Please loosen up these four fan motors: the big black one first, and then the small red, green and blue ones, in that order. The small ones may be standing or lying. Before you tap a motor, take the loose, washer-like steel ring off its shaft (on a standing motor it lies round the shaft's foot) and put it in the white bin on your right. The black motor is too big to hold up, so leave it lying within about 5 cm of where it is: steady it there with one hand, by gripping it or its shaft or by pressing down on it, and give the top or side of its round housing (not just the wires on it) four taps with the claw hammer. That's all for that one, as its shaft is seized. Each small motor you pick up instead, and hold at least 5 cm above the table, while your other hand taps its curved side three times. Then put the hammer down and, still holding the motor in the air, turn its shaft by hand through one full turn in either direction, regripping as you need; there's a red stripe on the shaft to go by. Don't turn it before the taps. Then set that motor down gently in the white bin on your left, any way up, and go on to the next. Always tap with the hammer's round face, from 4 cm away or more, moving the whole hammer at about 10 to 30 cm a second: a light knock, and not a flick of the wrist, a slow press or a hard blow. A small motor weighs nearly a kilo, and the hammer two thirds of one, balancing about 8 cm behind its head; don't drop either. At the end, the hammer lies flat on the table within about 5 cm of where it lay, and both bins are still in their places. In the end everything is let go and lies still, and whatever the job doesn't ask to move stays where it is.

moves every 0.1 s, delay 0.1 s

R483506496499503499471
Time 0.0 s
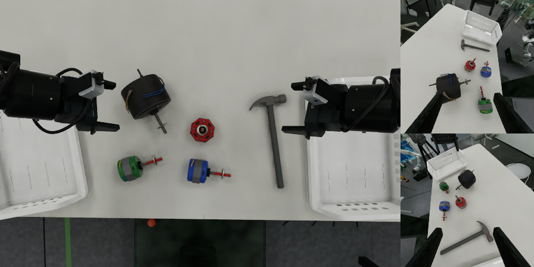C591 R549656262425566508527519594089e607607194 L452657264574567493516473405089e391602206

R466513492498506499471
R449519485497507499483
R442522484496509498500
R438522482496508499500
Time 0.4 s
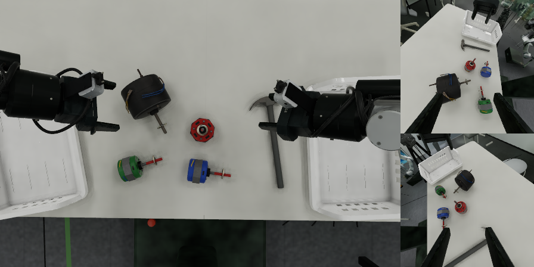C591 R534662260428568514538522590061e605611193 L452657264574567493516473405089e391602206

R437521483497508499500
R436520484497509498500
R436520484497510498500
R436520485497511497500
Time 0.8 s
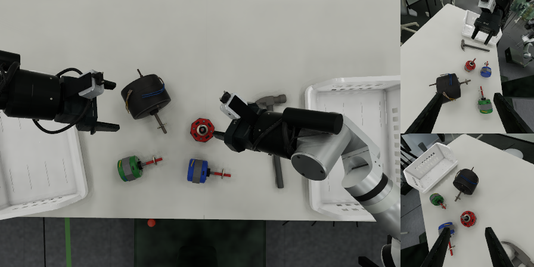C591 R510673255434572521553525581060e595620194 L452657264574567493516473405089e391602206

R436521484497512495500
R438526485495515494500
R441532487493519494500
R458532492492520496500
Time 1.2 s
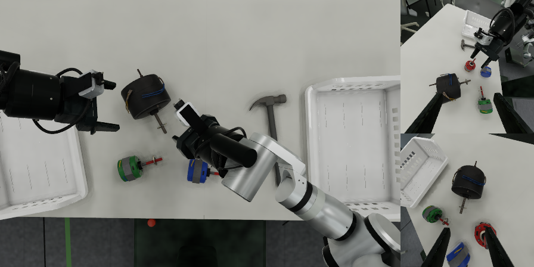C591 R488684251448580530572523565060e573633193 L452657264574567493516473405089e391602206

R473531495491519498500
R489519498494511499500
R495505498498503500500e496500502
Re503499504
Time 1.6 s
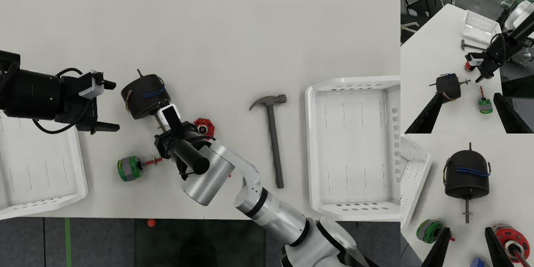C591 R478694250456584533585526546060e557637190 L452657264574567493516473405089e391602206

hold
hold
hold
R494511504
R488522508
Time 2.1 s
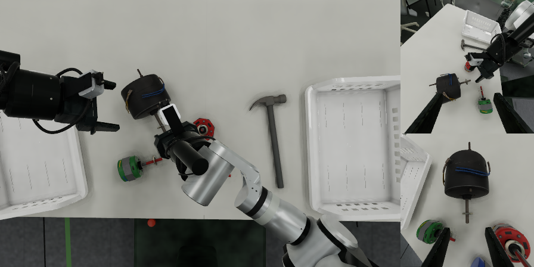C591 R478695250457584533585526546060e556637191 L452657264574567493516473405089e391602206

R485525508
R485523509e486492520
R486520508e488491521
R489517510
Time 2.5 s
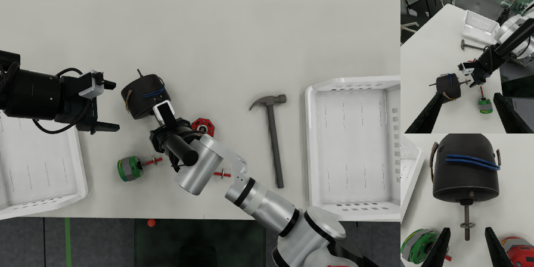C591 R473705253457584533585526545060e551635196 L452657264574567493516473405089e391602206

R493509505501499500460
R495502500500499501460
R498500499500500500472e503497508
R499500500500500500488e503497507
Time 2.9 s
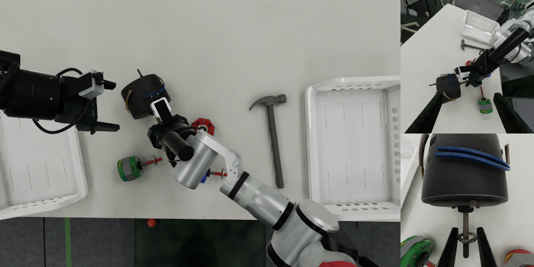C591 R471708255456584533585526546031e548633199 L452657264574567493516473405089e391602206

R500499501501499500488
R500500500500500500488
R499500498
hold
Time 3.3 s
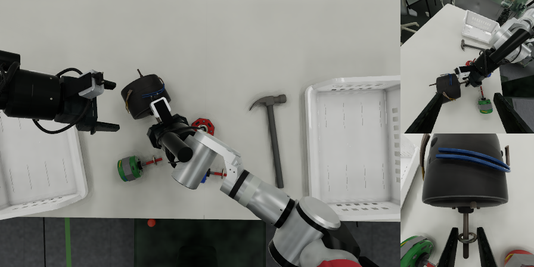C591 R471708255456584533585526546031e548633200 L452657264574567493516473405089e391602206

hold
hold
hold
R508497487 L508507496508503506460
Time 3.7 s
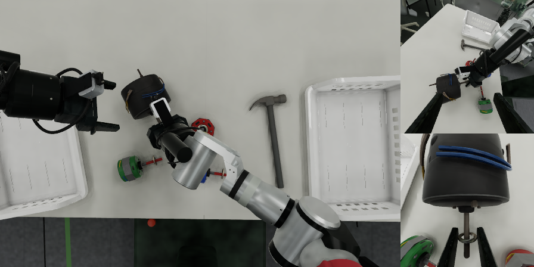C591 R471708255456584533585526546031e549633200 L452657264574567493516473405089e391602206

R516495473 L516515493516505512460
R529495464497504499490 L520521487521510516466
R537494462495507499490 L520525485524514518485
R546484470490514499490e541503477 L518525485525517518495
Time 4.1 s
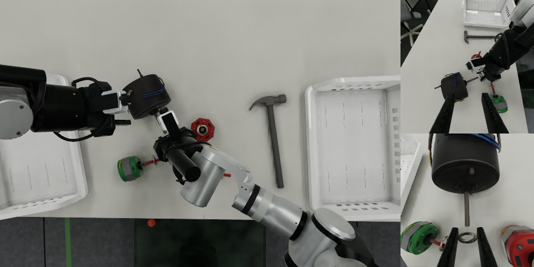C591 R477705245457584533586527543031e558636193 L458664262561579506509502400043e389602202

R553476479486521498490e538499481 L514524486524519518500
R558476488487521497490 L508524488523521518500
R561483487487520497490 L506523490522522517500
R564490488488517497490 L505525488521523516500
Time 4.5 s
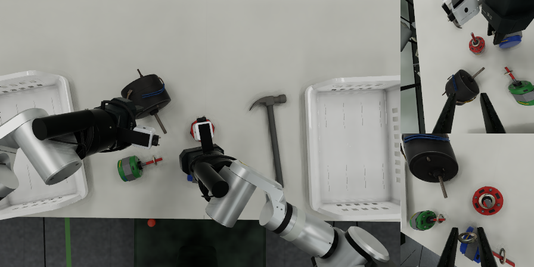C591 R495697236466590528594530517031e571636185 L461673258544587522480533408041e389603201

R565495488489514497490 L507527485520524516500e503505499
R567500489490512497490 L511530480519523515500e505508500
R567503490491511497490 L513530478519524516500
R567507490491510496490e532483479 L515527477515519512500
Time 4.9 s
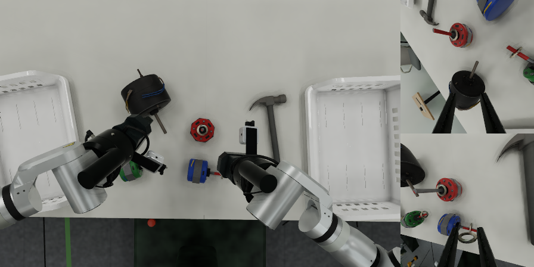C591 R524694230475595517596528489031e588631177 L464685253531586540438550440041e391608199

R567508490491508496490e528482481 L515523477510515509500
R567509489491508496490 L507514487505508505500e505503505
R568510490491509496490 L502505495e500493514
R567509490490509495490 L499500502
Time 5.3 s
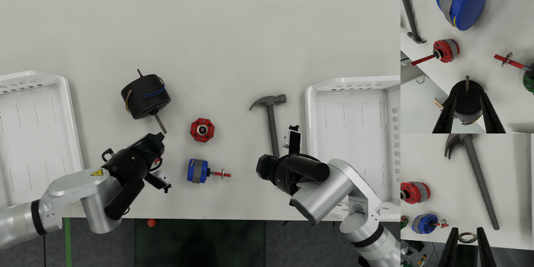C591 R549696225479598507594522475031e599623170 L468692246530584545424550458041e394613197

R568508491490509494490
R568506491490510494490
R568505491490512493490 Le500491514
R568502492489513491490 Le500489516
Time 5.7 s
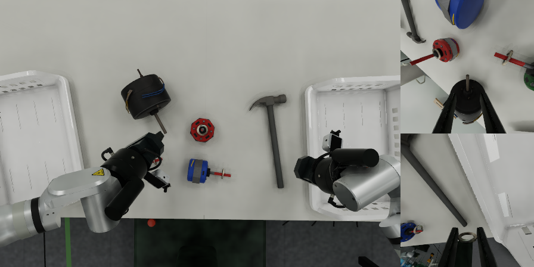C591 R576699221486599494591511459031e607615169 L468692246530584546424550458041e394612199

R567500493488514490490 L499499502
R563503496489514490490
R559507498490514489490
R538520499493510492490
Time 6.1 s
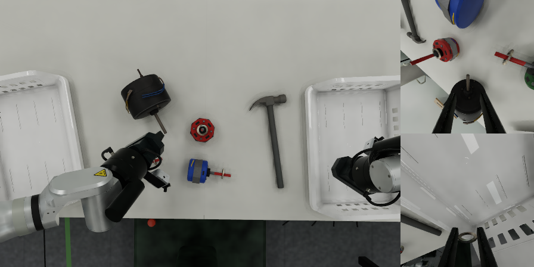C591 R602701217496598479581490442031e610611173 L468692246530584546424550459041e394610202

R518532501497504496490 Le501492511
R502534501 Le501493511
R498530501
R497517501500501501520
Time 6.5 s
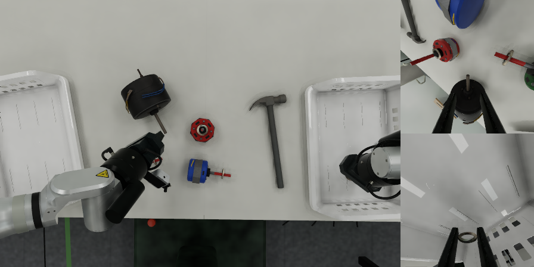C591 R610711216501597474576483438031e606615178 L468692246530584546424550459041e394609204

R498505501500501501520
R500501502500500500514
hold
hold
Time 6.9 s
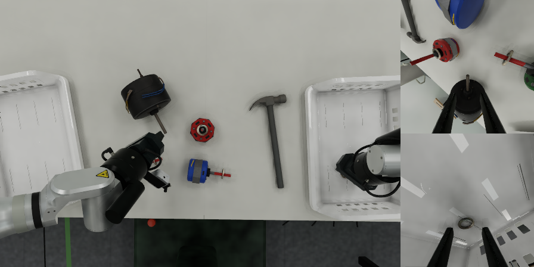C591 R610715217500597474576483437049e604618180 L468692246530584546424550459041e394608205

hold
hold
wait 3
R500483500 L503511507
R500467499 L506521515
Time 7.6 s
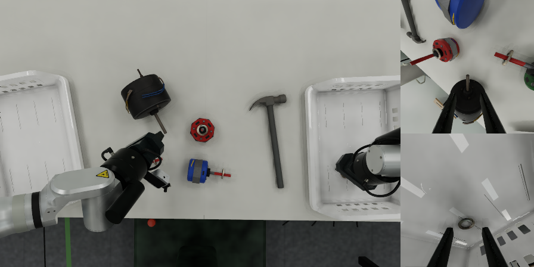C591 R609714217500597474576483437049e604617180 L468693247530584546424550459041e395609205

R492462506502495501500 L509526517
R481465512503490502500 L510526515
R465478522505485503500 L510523512
R457489528506481504500 L509520511
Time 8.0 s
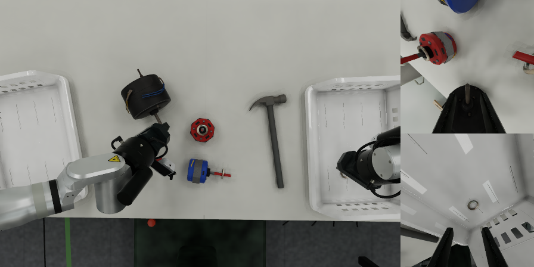C591 R603701221500597477582487445049e608613178 L471703253530584546424550459041e401614207

R448497533507478505500 L506511506500501499460e510502508
R445500535507478504500 L502503501500501499460e503498507
R443502536507477504500 L500500500500501500475
R443502537507477504500 L500500501500500501494
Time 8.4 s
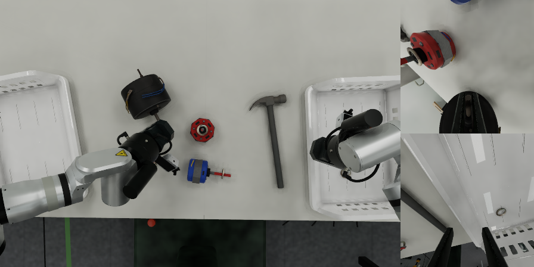C591 R583700234501599486596495472049e603616185 L473707255531583545424551459007e405615210

R444502536508478503500 L500500501500500501494
R445502535508478502500 L500500501500500500494
R453502529506482501500
R462501524505486501500
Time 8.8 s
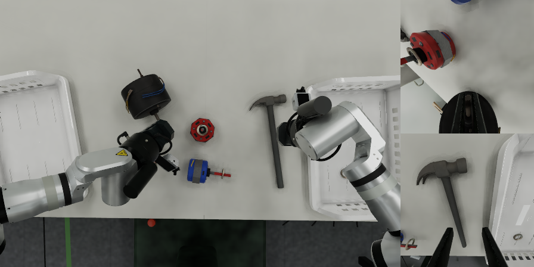C591 R562701248501600497600499503049e593621196 L473707255531584545424550459008e405615210

R480500513502492501500
R493499504
hold
hold
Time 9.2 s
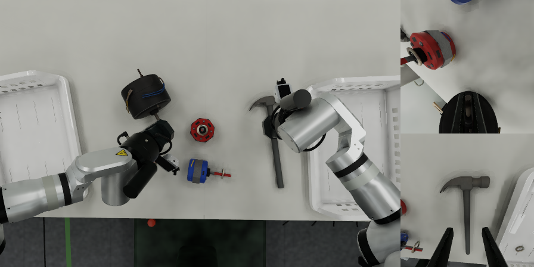C591 R555701253500600500599500513049e588622201 L473707255531584545424550459008e405615210

hold
R499513499
R499526499
R498531498
R498530499
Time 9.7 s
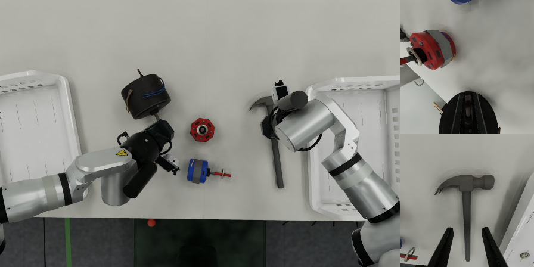C591 R555708253500600500599500513049e586624201 L473707255531584545424550459008e405615210

R499526499
R499523499
R499513500500500500460
R499504500500500500460
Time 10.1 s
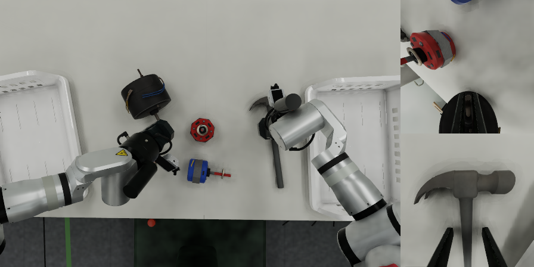C591 R555718253500600500599500513049e581626201 L473707255531584545424550459008e405615210

R499500502501500500464
R500500501501500500481
R500500501501500500481
R500500500500500500481
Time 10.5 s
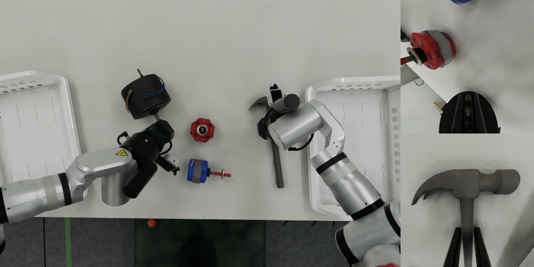C591 R555719253500600500599500513020e580626202 L473707255531584545424550459008e405615210

hold
R500483500
R500465500
R492456506502512505490
R484455510503525510490
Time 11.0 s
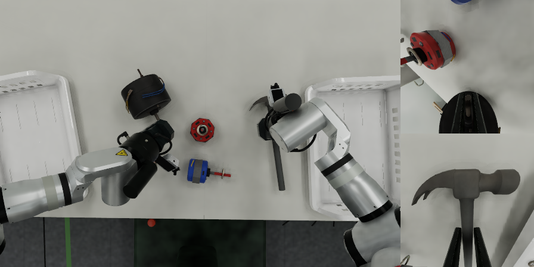C591 R554712252500600499599500514020e583625201 L473707255531584545424550459008e405615210

R475465511502532514490
R472475512501535516490
R469481510499536517490
R467483511497536518490
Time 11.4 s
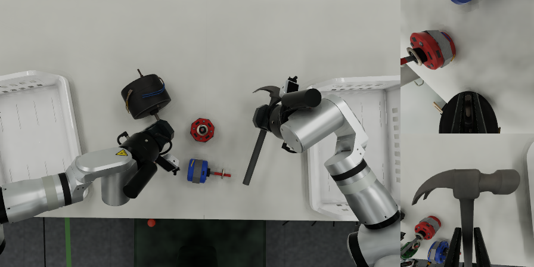C591 R545698257484598506593517469020e586626197 L473707255531584545424550459008e405615210

R467483512496535520490
R467483513495534521490
R468483515493534521490
R467483516492534521490
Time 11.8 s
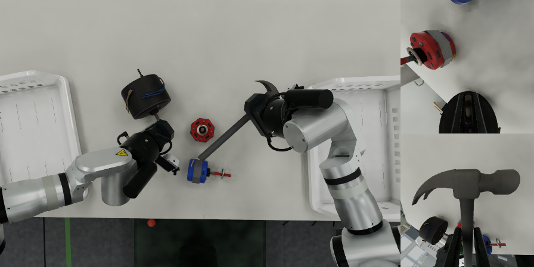C591 R531691262461591516551536422020e579631192 L473707255531584545424550459008e405615210

R469484519492533523490
R470485520492532524490
R473489527494534523490
R473492534496534522490
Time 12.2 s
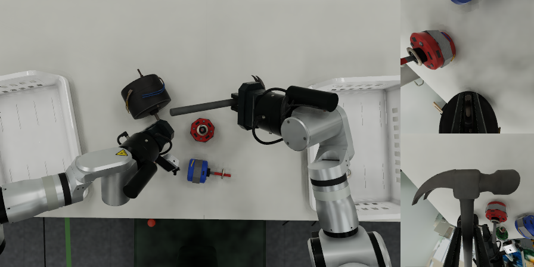C591 R520685271445578531494534406020e569636189 L473707255531584545424550459008e405615210

R469498539495535520490e470503503
R464502543494536518490e465499511
R474499526498519510490e479498510 Le500500500
R470499527498519511490
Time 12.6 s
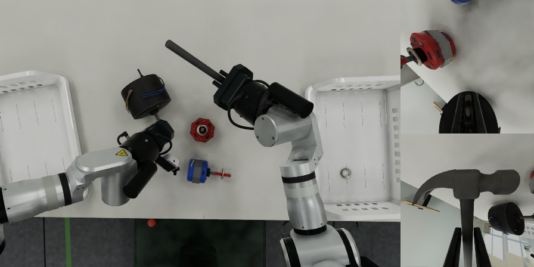C591 R510686287448567554443520420020e556637190 L473707255531584545424550459008e405615210

R483501522498515508490e482496511 Le500500500
R485494508500504504490e499497508 Le500500500
R498495504e510499505 Le500500500
R501496504e511499505 Le500500500
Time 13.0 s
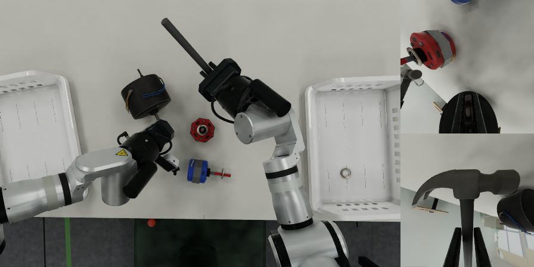C591 R504687292452564560430512430020e552636193 L473707255531584545424550459008e405615210

R499495504e510498505 Le500500500
R499496503e509498504 Le500500500
R500497502e511498505 Le500500500
R484502521499515508490
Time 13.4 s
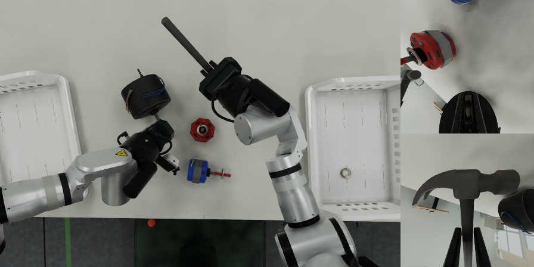C591 R504687293452564560430513430020e554636194 L473707255531584545424550459008e405615210

R484503520499515507490e480495512 Le500500500
R483498505499504504490e497496508 Le500500500
R498499501e510498506 Le500500500
R503500501e512498505 Le500500500
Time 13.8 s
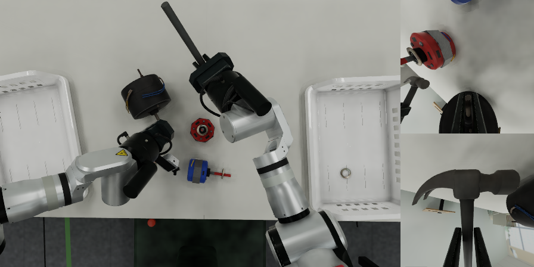C591 R500687298456562565420507440020e550634197 L473707255531584545424550459008e405615210

Re511498505 Le500500500
R491502513500509505490
R491502513500509505490e488495510 Le500500500
R490499503499502503490e500496508 Le500500500
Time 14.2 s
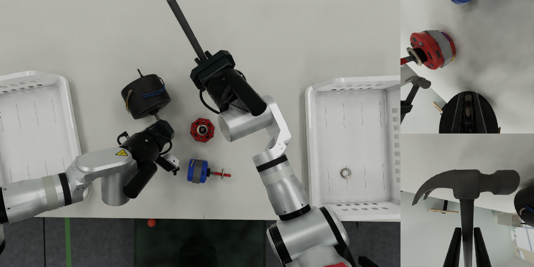C591 R499688301459561568416505446020e550633199 L473707255531584545424550459008e405615210

Re509498506 Le500500500
R502501501e510498505 Le500500500
Re510498505 Le500500500
Re510498505 Le500500500
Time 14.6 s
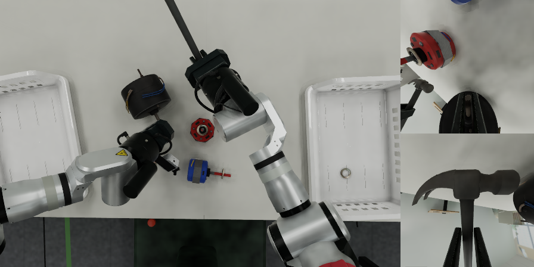C591 R497688301459560568416503446020e550632201 L473707255531584545424550459008e405615210

R502501500e509498505 Le500500500
R491504512500509505490
R491504512500509505490
R488499502499503504490
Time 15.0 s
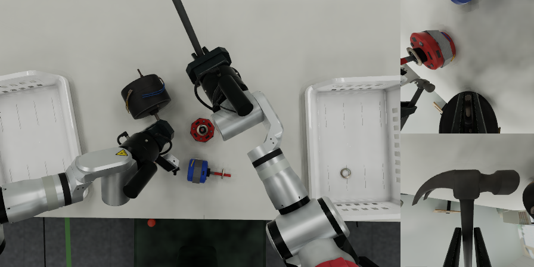C591 R499689304462560571413503451020e549631203 L473707255531584545424550459008e405615210

R497498500
hold
hold
hold
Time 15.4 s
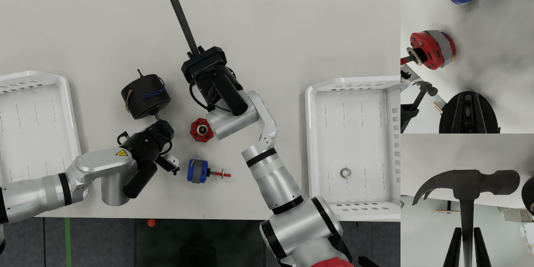C591 R496689304462559571412500453020e546631204 L473707255531584545424550459008e405615210

hold
hold
hold
hold
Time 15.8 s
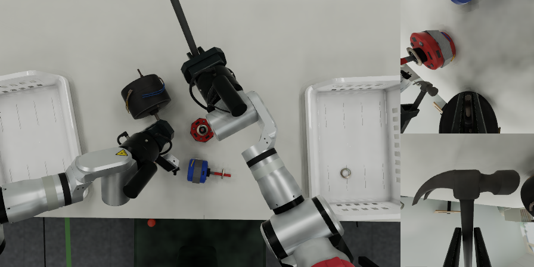C591 R496689304462559571412500453020e547631204 L473707255531584545424550459008e405615210

hold
R497494498505495502490
R494488496511490504490
R496487493515487504490
